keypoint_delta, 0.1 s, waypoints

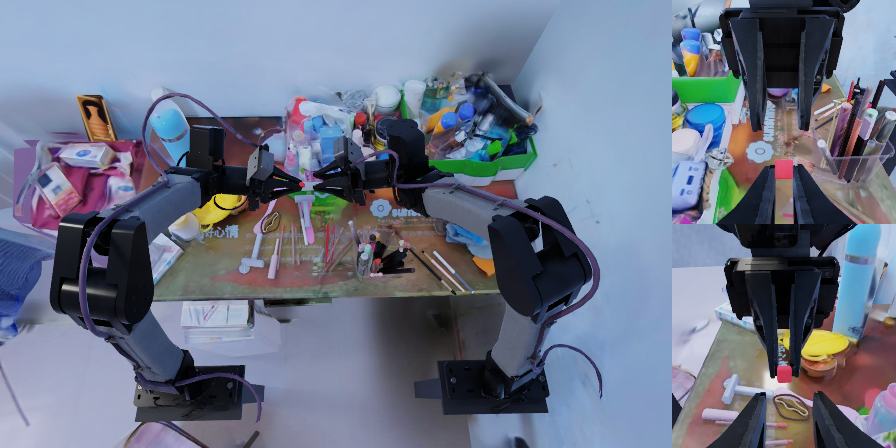R -32 648 391, -98 19 -1, -1 2 100, 23. L -83 658 388, 98 18 2, 2 -2 -100, 8. Camera 854, 0 91 42, 100 0 0

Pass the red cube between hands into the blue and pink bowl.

R495503500500500504500500495 L499500501501500508501500491
